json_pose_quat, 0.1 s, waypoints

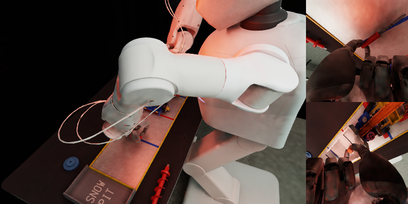R 348 -50 160, 51 -3 -86, -8 -100 -1, 14, tips -49 -81 194, -46 -104 195, -28 -77 96, -8 -81 90, 9 -89 81. L 344 194 47, 9 1 -100, 7 -100 0, 11, tips -48 83 191, -48 103 192, -29 79 95, -10 81 92, 9 87 82. Camera 94 682 765, 27 -68 -68, -93 -36 0
{"right": {"position": [0.348, -0.050, 0.160], "rotation": [0.007, 0.964, -0.037, 0.263], "gripper": 0.014, "thumb": [-0.049, -0.081, 0.194], "index": [-0.046, -0.104, 0.195], "middle": [-0.028, -0.077, 0.096], "ring": [-0.008, -0.081, 0.090], "little": [0.009, -0.089, 0.081]}, "left": {"position": [0.344, 0.194, 0.047], "rotation": [0.003, -0.998, -0.035, -0.044], "gripper": 0.011, "thumb": [-0.048, 0.083, 0.191], "index": [-0.048, 0.103, 0.192], "middle": [-0.029, 0.079, 0.095], "ring": [-0.010, 0.081, 0.092], "little": [0.009, 0.087, 0.082]}}

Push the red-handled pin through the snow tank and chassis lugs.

{"right": {"position": [0.348, -0.049, 0.160], "rotation": [0.004, 0.963, -0.038, 0.266], "gripper": 0.000, "index": [-0.046, -0.103, 0.195]}, "left": {"position": [0.383, 0.182, 0.047], "rotation": [0.014, -0.983, -0.179, -0.032], "gripper": 0.000, "little": [0.009, 0.088, 0.082]}}
